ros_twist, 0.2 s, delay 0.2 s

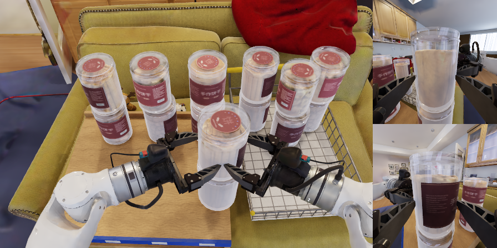R 412 -86 384, 51 86 -2, 86 -51 -1, 87. L 417 -16 384, 39 -92 -2, -92 -39 0, 87. Camera 4 -1 966, 65 4 -76, 1 -100 -4

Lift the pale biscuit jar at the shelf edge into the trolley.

right_twist: {linear: {x: 0.054, y: -0.229, z: -0.002}, angular: {x: 0.01, y: 0.03, z: -0.20}}
right_gripper: {position: 0.087}
left_twist: {linear: {x: 0.065, y: -0.230, z: -0.002}, angular: {x: 0.03, y: -0.01, z: -0.24}}
left_gripper: {position: 0.087}
